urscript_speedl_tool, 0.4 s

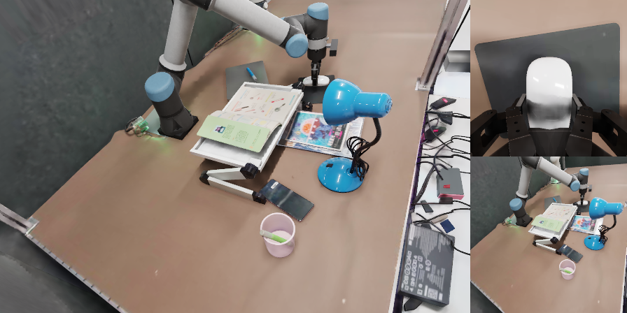R 230 679 1035, 0 100 1, -31 1 -95, 51. Camera 729, -15 72 67, 98 20 0

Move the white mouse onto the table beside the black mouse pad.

speedl(in_tool([-0.035, -0.126, 0.006, -0.01, 0.00, -0.26]), a=5)
rq_move(223)
